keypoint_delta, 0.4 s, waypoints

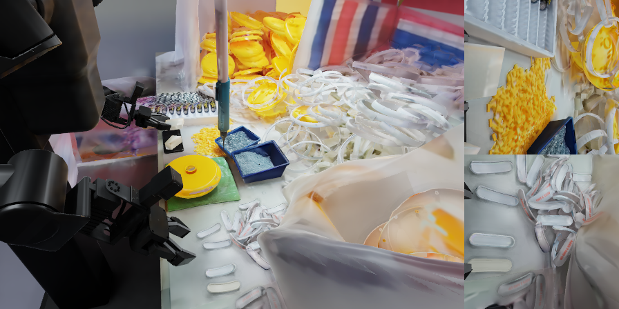R -102 496 355, 61 77 18, 28 0 -96, 59. L -270 560 985, 87 44 22, 24 1 -97, 57. Camera 613, 0 59 81, 100 1 0

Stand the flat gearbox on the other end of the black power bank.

R500500500499500504502500495 L490513493497499513504499485
